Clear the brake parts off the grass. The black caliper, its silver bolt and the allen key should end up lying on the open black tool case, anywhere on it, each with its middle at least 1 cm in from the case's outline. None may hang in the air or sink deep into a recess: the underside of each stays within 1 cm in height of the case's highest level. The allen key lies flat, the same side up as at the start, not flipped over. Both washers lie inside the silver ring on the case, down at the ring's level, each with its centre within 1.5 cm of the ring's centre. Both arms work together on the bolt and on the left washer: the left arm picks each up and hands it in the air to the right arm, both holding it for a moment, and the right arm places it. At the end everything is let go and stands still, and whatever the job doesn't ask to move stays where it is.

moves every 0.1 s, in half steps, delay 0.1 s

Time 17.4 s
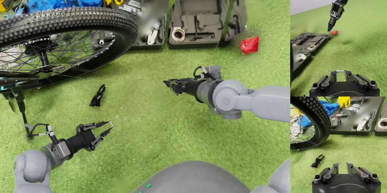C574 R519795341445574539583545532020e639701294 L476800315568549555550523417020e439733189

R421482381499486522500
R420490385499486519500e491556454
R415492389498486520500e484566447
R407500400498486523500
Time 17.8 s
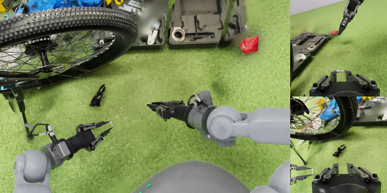C574 R501793316429563532570557542020e636711286 L476800315568549555550523417020e439733189

R401506411498486523500
R410524444497490518500
R417532474499492514500
R439532495500496507500
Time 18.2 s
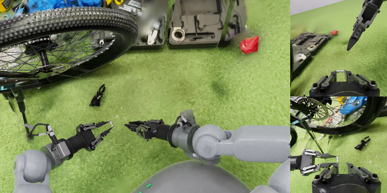C574 R484797307420554526560565546020e629722281 L476800315568549555550523417020e439733189

R459530502e462540485
R478514504e479522488
R490502503
R496498502
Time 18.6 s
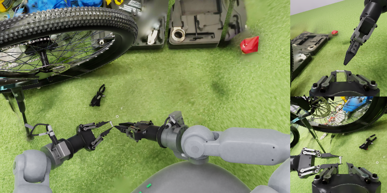C574 R480800308420555526560566546020e624727279 L476800315568549555550523417020e439733189

R496498502
R497498500
R497498500
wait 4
R485508504
R473514507
R475514504
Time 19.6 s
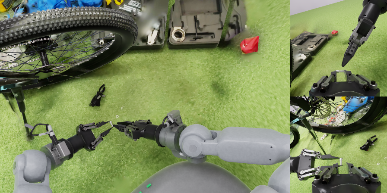C574 R477801309420554526560565547020e622729279 L476800315568549555550523417020e439733189

R486512499
R493508500
R496504499
R497502498500498500486
